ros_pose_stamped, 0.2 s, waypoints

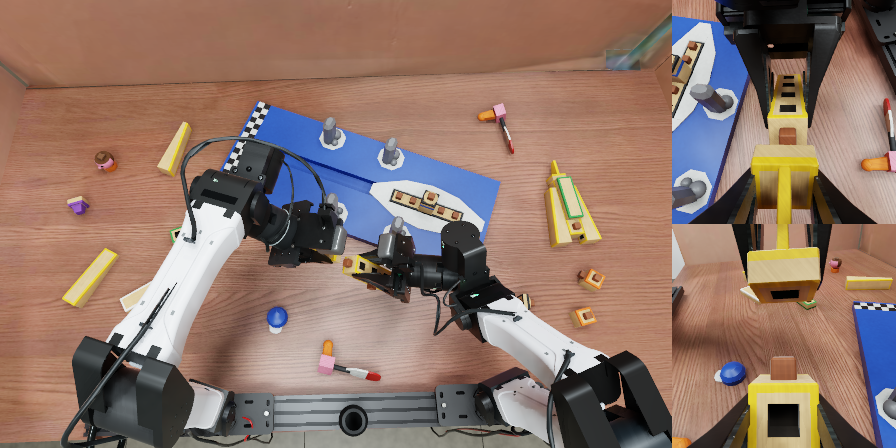R 235 -17 160, 20 94 -27, 98 -22 -2, 32. L 249 40 212, -14 -68 -72, -97 22 -3, 30. Camera 32 32 909, 36 -1 -93, -4 -100 0
right_pose: {position: {x: 0.2346, y: -0.0170, z: 0.1598}, orientation: {x: -0.626, y: -0.494, z: -0.464, w: 0.385}}
right_gripper: {position: 0.0316}
left_pose: {position: {x: 0.2490, y: 0.0396, z: 0.2124}, orientation: {x: 0.573, y: -0.729, z: 0.243, w: 0.285}}
left_gripper: {position: 0.0305}

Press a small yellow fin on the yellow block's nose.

right_pose: {position: {x: 0.2350, y: -0.0171, z: 0.1596}, orientation: {x: -0.627, y: -0.494, z: -0.465, w: 0.384}}
right_gripper: {position: 0.0176}
left_pose: {position: {x: 0.2462, y: 0.0388, z: 0.2029}, orientation: {x: 0.585, y: -0.718, z: 0.232, w: 0.298}}
left_gripper: {position: 0.0177}
